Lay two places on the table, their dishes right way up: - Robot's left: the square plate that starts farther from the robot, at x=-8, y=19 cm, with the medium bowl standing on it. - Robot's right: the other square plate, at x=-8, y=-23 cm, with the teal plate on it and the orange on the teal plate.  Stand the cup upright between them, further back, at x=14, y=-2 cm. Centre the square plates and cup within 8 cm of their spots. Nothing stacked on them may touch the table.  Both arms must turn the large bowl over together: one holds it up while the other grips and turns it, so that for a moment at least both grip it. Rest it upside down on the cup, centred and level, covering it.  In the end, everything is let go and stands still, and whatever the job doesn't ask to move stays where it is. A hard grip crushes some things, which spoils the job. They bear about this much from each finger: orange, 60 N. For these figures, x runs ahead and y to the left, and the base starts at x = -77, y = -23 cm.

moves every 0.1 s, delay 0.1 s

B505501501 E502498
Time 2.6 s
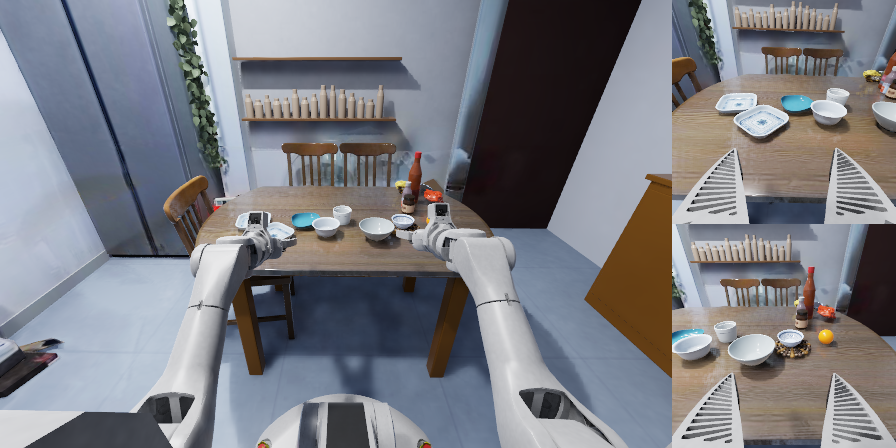C528 R566613442501542591600501499119e553595285 L451620440502545589600496500119e440596283 E500527

B510501500
B515502500
B519502500
B521503500
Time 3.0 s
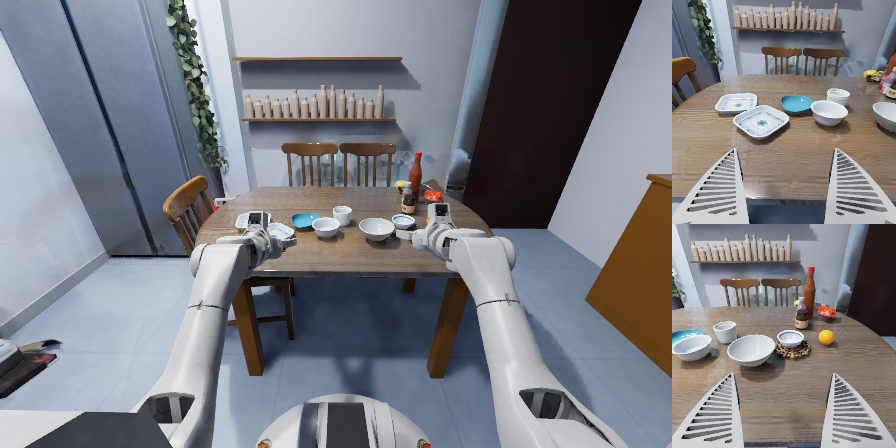C528 R566612443502542591600501497119e550594286 L451620442504545589600496498119e436595286 E500527

B521503500
B521504499
B521504499
B521504499
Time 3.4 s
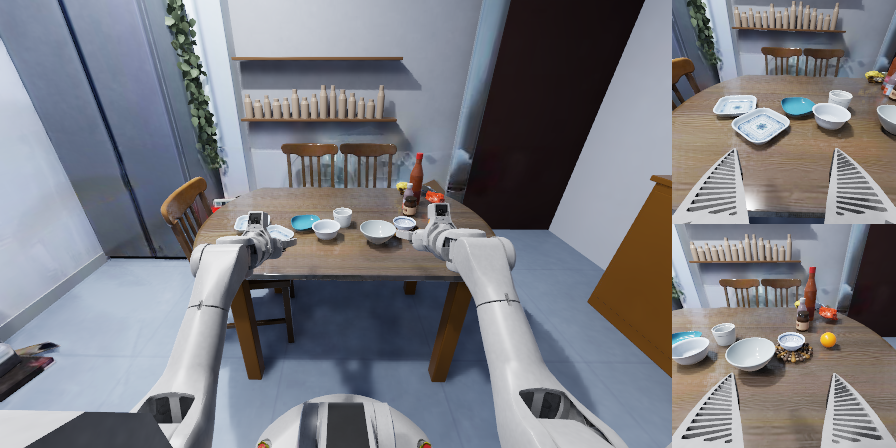C528 R566610441501542591600501498119e552592284 L451617440503545589600496499119e439593283 E500527

B522504500
B522504500
B522504500
B522504500
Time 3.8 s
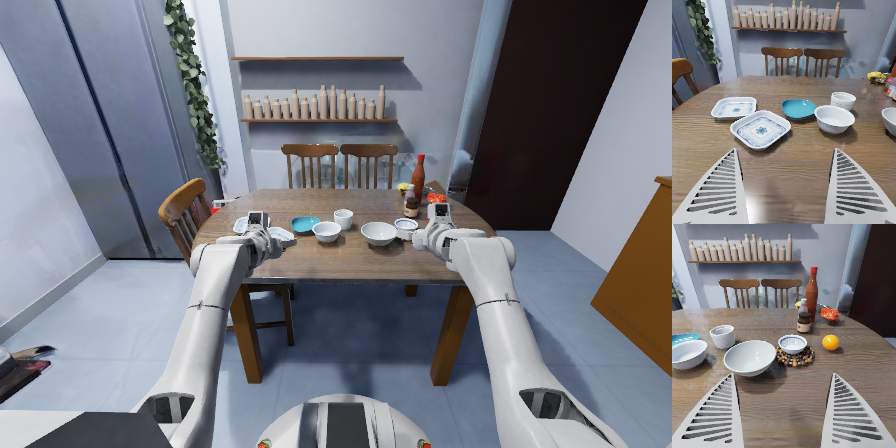C529 R566613441502542591600501497119e550595284 L451621441504545589600496498119e437597284 E500527

B522504499
B521503499
B521503500
B521503499
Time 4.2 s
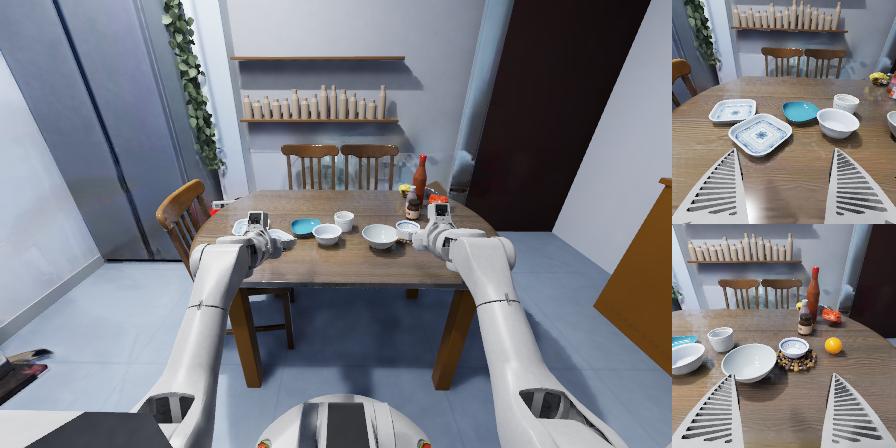C528 R567612446501542591600501499119e554594289 L452619444502545589600496500119e440595287 E500527

B521504499
B522504499
B522504499
B522504499
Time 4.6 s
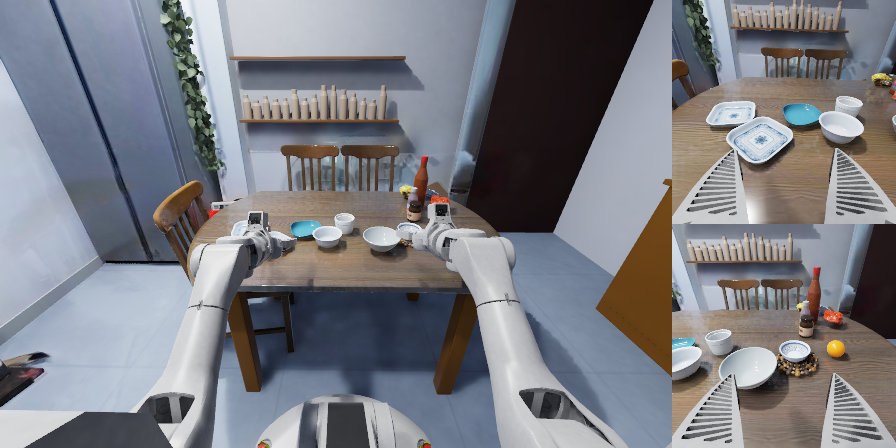C528 R567612443501542591600501498119e553594286 L452619441503545589600496499119e440595284 E500527

B522504499
B521504499
B521504499
B521504499
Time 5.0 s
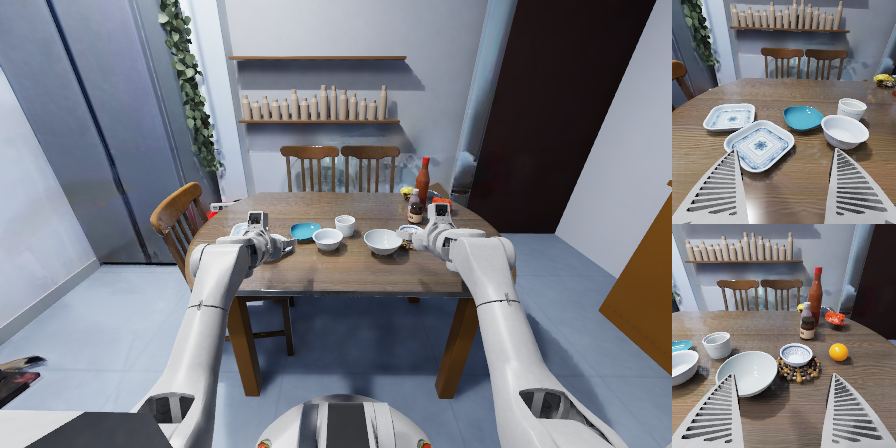C528 R565610443501542591600501499119e552592286 L450618440502545589600496500119e439593284 E500527

B522504499
B522503499
B522503499
B522503499
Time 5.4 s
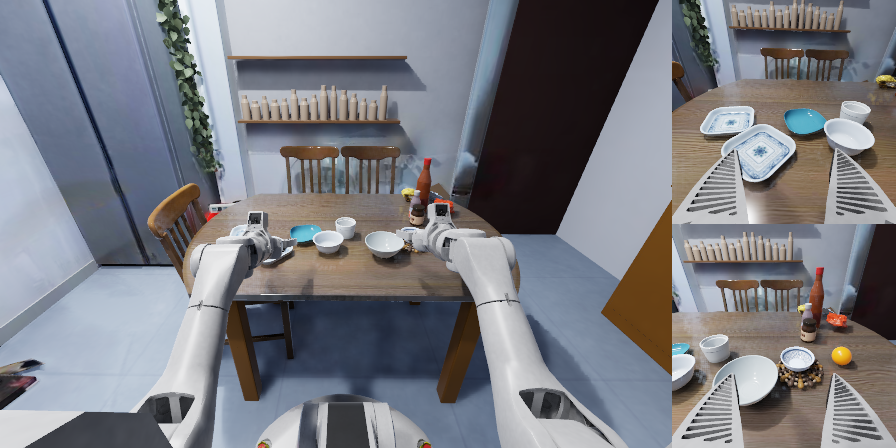C528 R567612443502542591600501498119e553594286 L452619442503545589600496499119e440595285 E500527

B521504499
B521504499
B521504499
B522504500
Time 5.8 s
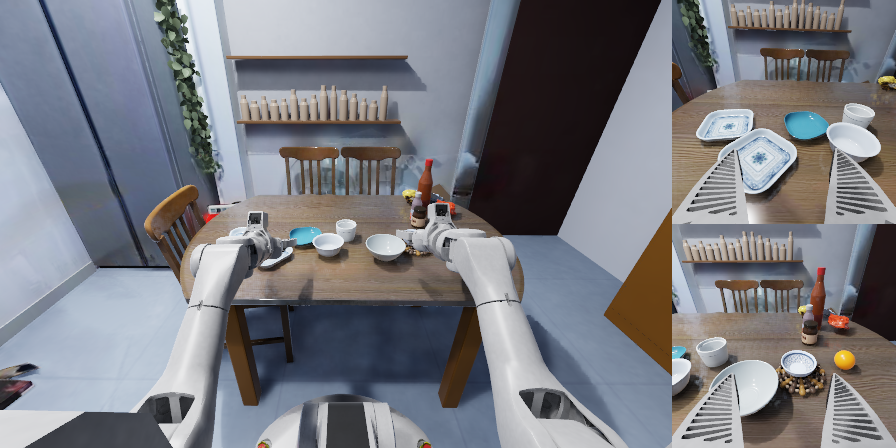C528 R566610443501542591600501499119e553592285 L451617440502545589600496500119e439593283 E500527

B522504499
B522504499
B522504499
B521504499
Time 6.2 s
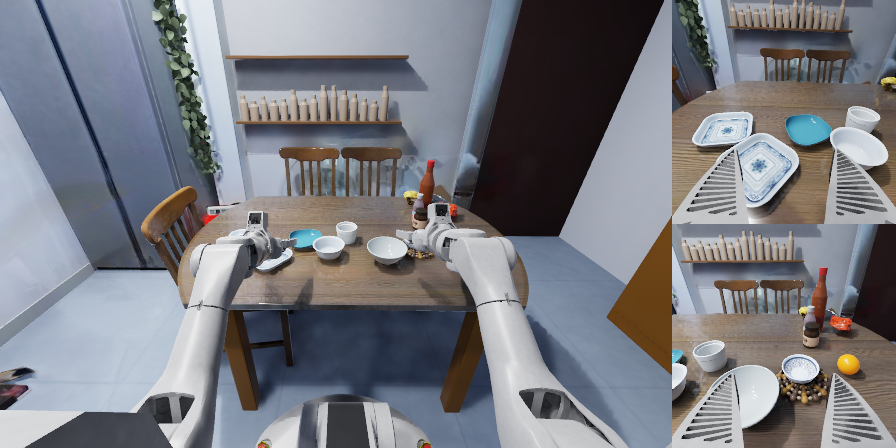C528 R564611446501542591600501498119e551594288 L449619444503545589600496499119e437595287 E500527

B521503499
B521503499
B521503499
B522504499
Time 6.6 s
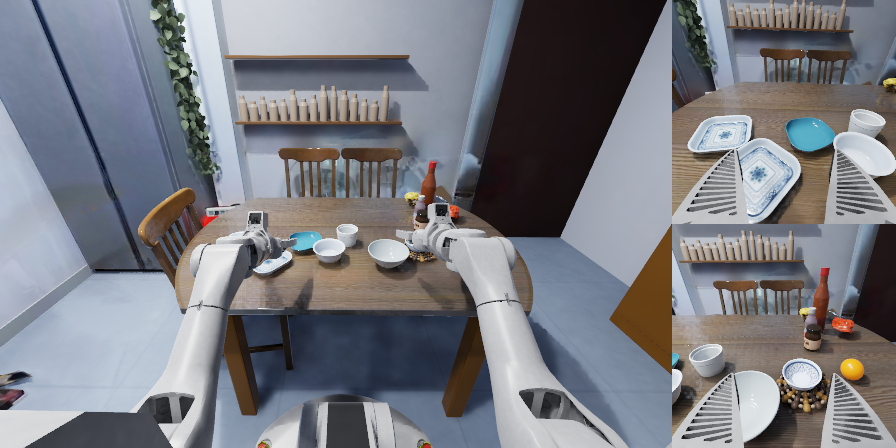C528 R562610443501542591600501498119e548592286 L447618441503545589600496499119e435594285 E500527

B522504499
B522504499
B522504499
B522504499
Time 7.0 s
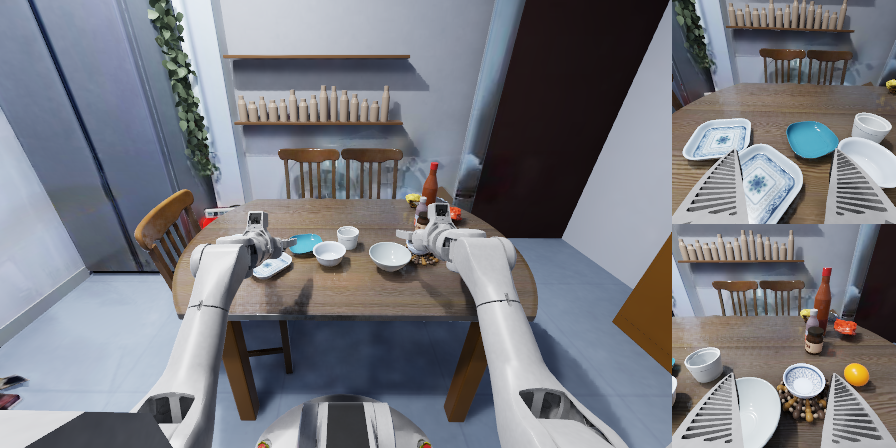C528 R562612449501542591600501498119e548594291 L447619446502545589600496499119e435595290 E500527

B521504499
B521504499
B521504499
B521504499
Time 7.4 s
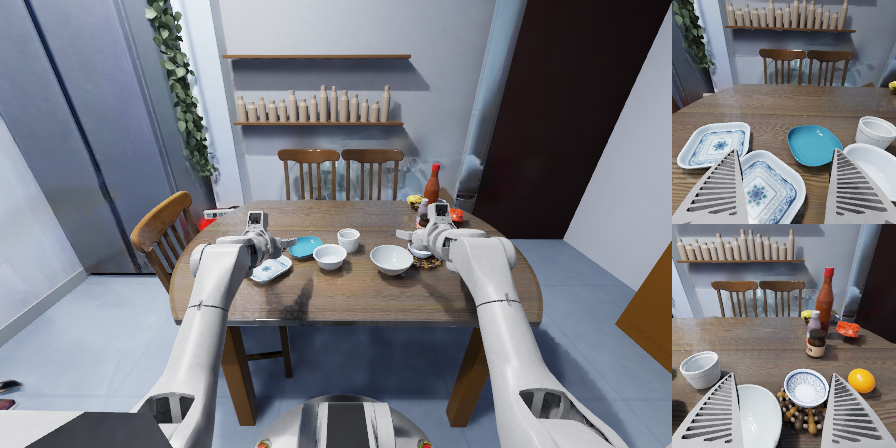C527 R564610445501542591600501498119e549592288 L449617443503545589600496499119e436593287 E500527

B522503499
B522503499
B522503499
B522504499
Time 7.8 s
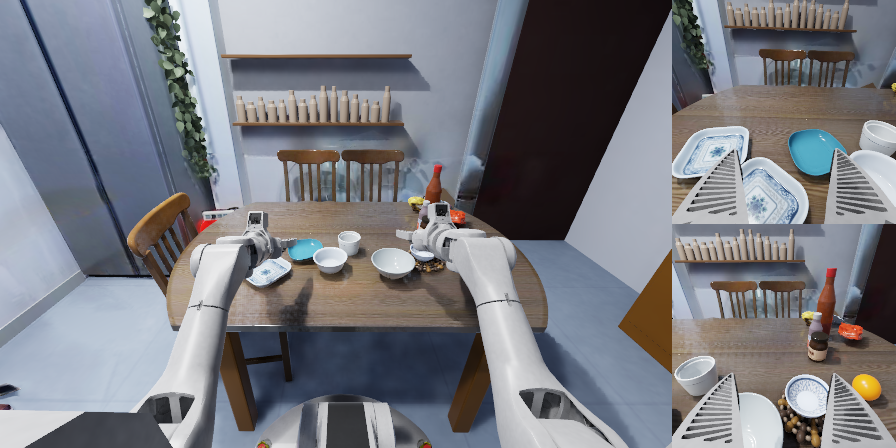C528 R566612444501542591600501498119e552594286 L451619442503545589600496499119e438595285 E500527

B522504499
B521504499
B521504499
B521504499
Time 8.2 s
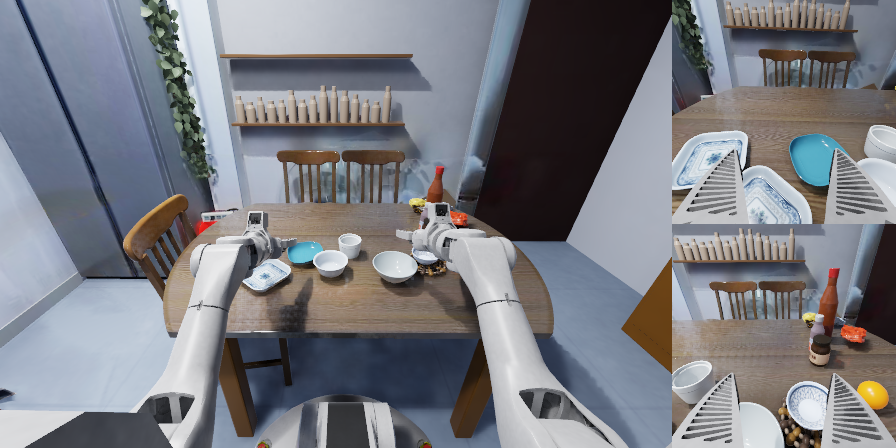C529 R567612442501542591600501499119e553595285 L452620440502545589600496500119e440596283 E500527

B521504499
B522504499
B522504499
B522504499
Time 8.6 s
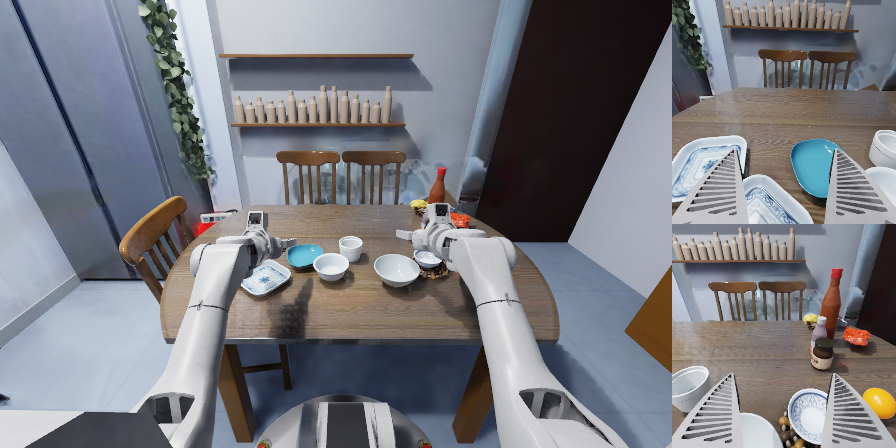C528 R565612445501542591600501499119e552594287 L450619442502545589600496500119e439595285 E500527

B522503499
B521503499
B521503499
B521504499
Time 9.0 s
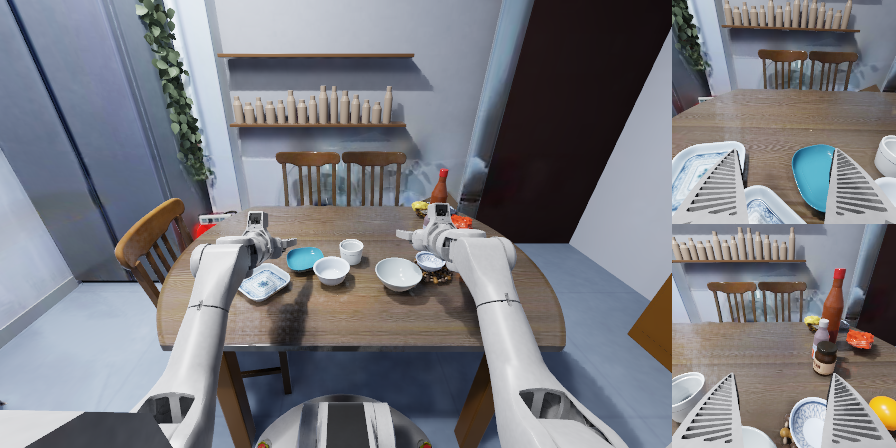C528 R567610443501542591600501498119e554592286 L452617441503545589600496499119e440593285 E500527

B521504499
B522504499
B522504499
B522504499
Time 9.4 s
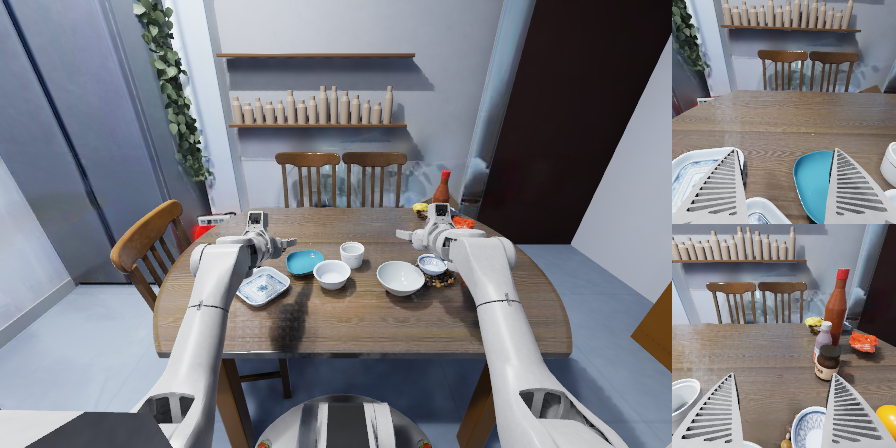C528 R567608444501542591600501498119e553590287 L452615442503545589600496499119e439591285 E500527

B522504499
B522504499
B521504499
B521504499
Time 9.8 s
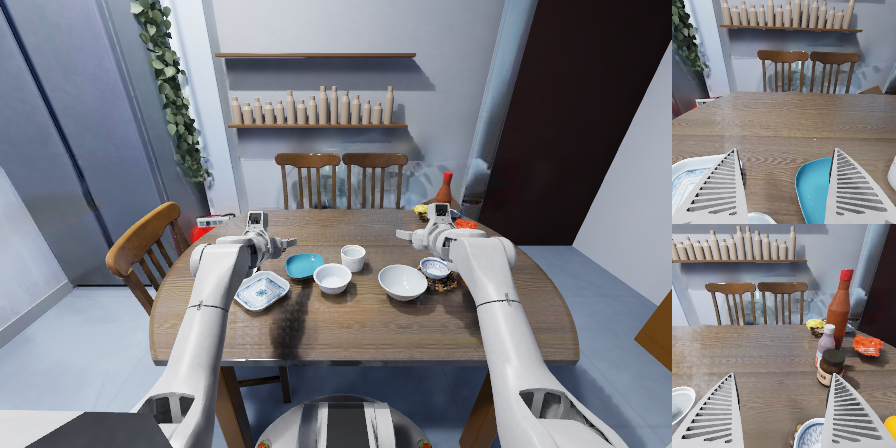C528 R567611444500542591600501499119e555593287 L452618441502545589600496500119e442594284 E500527

B521503499
B521503499
B522503499
B522504499
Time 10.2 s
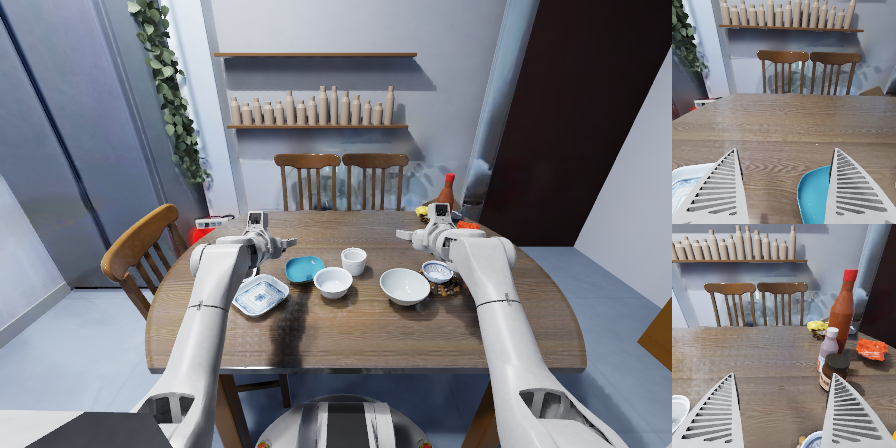C527 R567608446500542591600501499119e554590288 L452615443502545589600496500119e441591286 E500527

B522504500
B522504499
B521504499
B521504499
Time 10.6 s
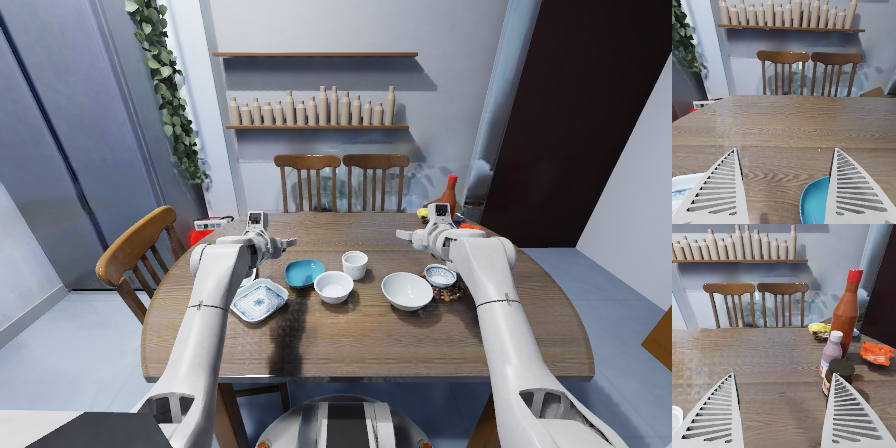C528 R564613442501542591600501498119e550595284 L449620440503545589600496499119e437596283 E500527

B521504499
B521504499
B522504499
B522504499
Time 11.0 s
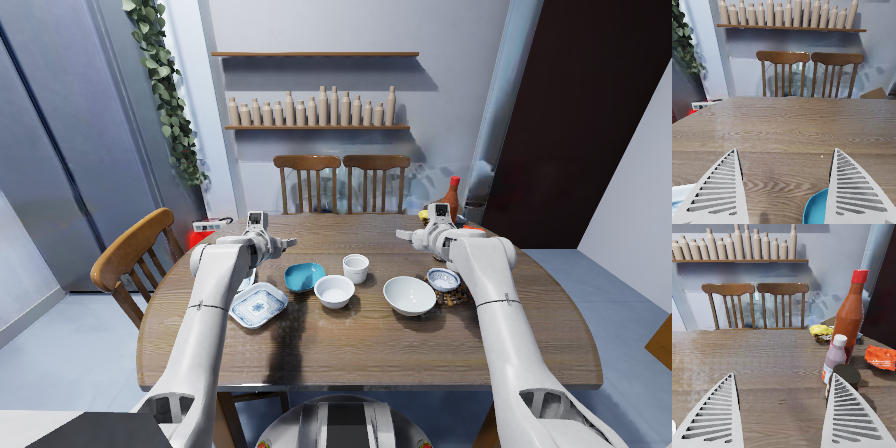C527 R568605444501542591600501498119e554587287 L453613442502545589600496499119e441588285 E500527

B522504499
B522503499
B522503499
B521503499
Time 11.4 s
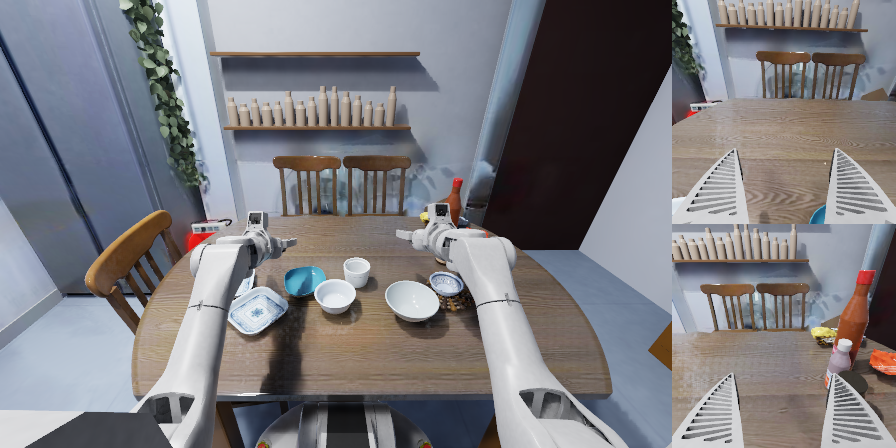C528 R565608444501542591600501499119e552591287 L450616442502545589600496500119e439592285 E500527

B521504499
B521504499
B521504499
B522504499
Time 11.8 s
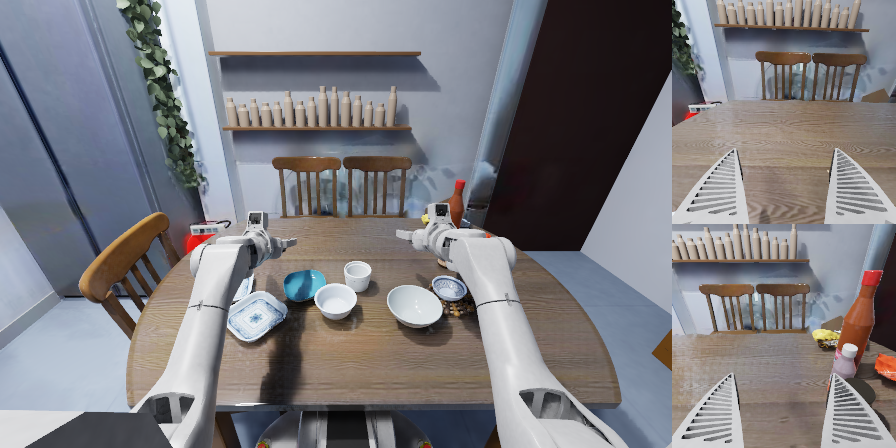C528 R570610449501542591600501498119e557592292 L455617447503545589600496499119e443593291 E500527

B522504499
B517503499
B512502500
B507502500
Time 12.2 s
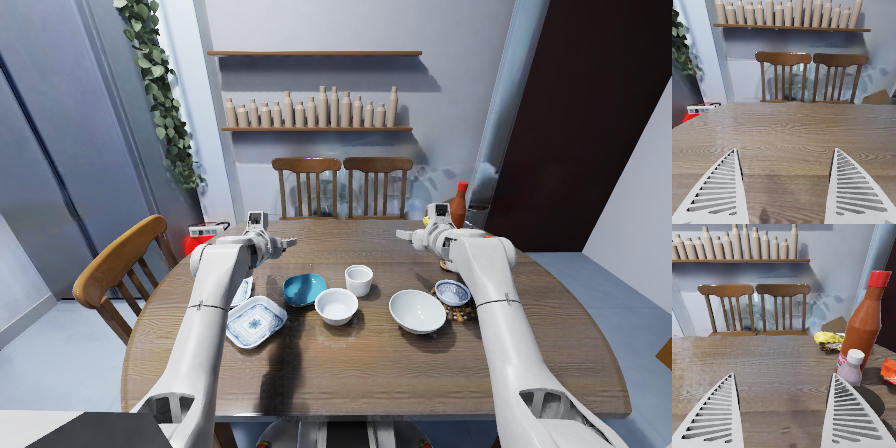C528 R567610447502542591600501498119e553592290 L452617446503545589600496499119e439593289 E500527

hold
hold
hold
hold
L498501497499502502460
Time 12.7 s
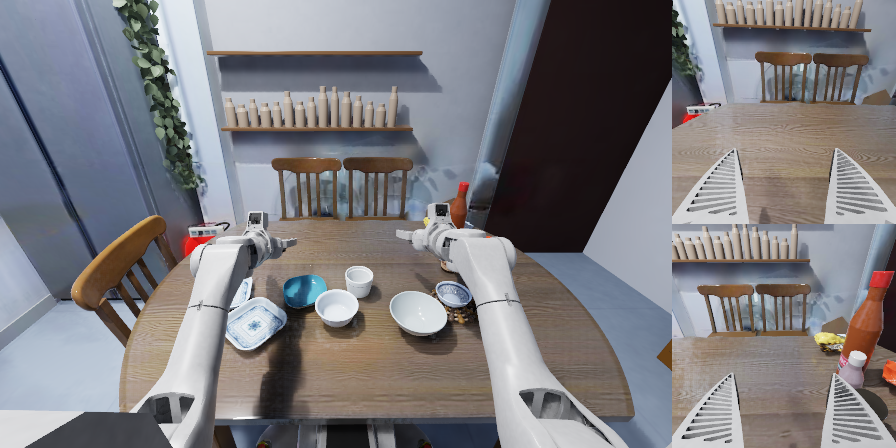C528 R565608447501542591600501499119e552590289 L450615444502545589600496500119e437591287 E500527

L496502494499504504460
L492505487497507507460
L488507481496509510460
L482508477496511514460
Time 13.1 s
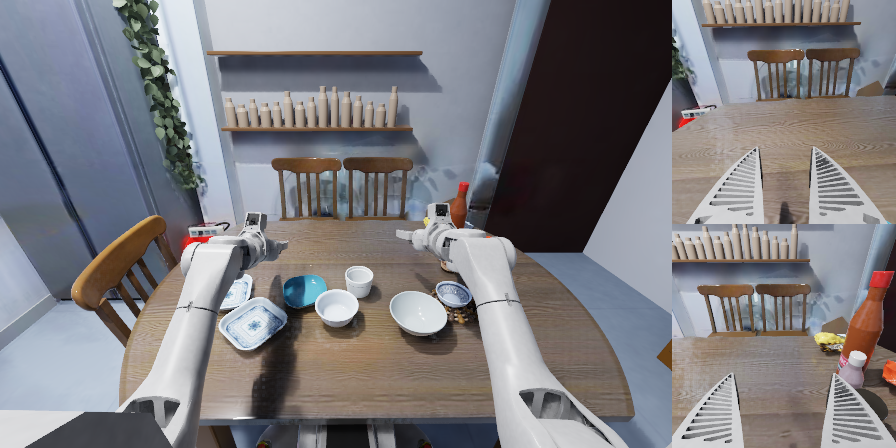C528 R565608447501542591600501499119e552590289 L448616440507548587599504490042e430589286 E500527

L480510474495513515481
L478510473495513516500
L477509473495513516500
L478510473495513516500
